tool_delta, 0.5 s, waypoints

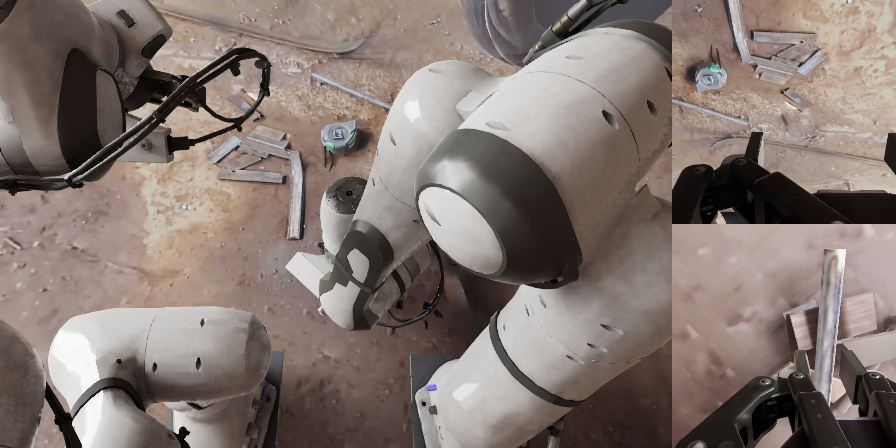R 11 915 334, 1 100 -1, -72 1 69, 30. L -257 526 465, 3 88 47, -100 0 6, 89. Camera 969, -2 89 46, 100 2 0

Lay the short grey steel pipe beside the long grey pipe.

R503507525498500501501
